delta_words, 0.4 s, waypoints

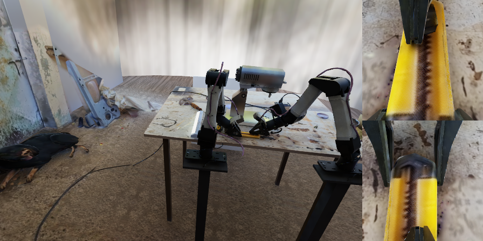R 420 618 996, -84 51 17, 20 0 98, 0. L 351 633 1005, 81 56 -17, -19 -2 -98, 42. Camera 649, 0 48 88, 100 0 0

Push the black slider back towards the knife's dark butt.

R left 17 down 7 near 2 tipnear 2 L left 2 down 5 away 3 tipleft 2 close 42
